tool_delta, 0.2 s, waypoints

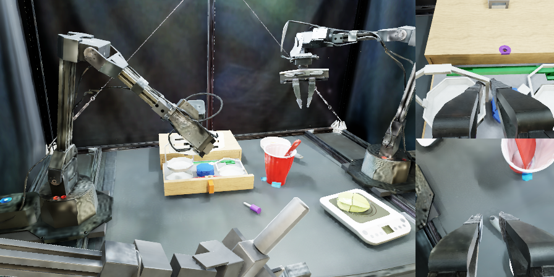R 315 299 997, -1 85 -53, -96 13 23, 15. L -40 401 882, -14 44 89, 99 -3 16, 3. Camera 525, 0 39 92, 100 -1 0

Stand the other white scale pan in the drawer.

R500500500500500500501 L487499508502501503497
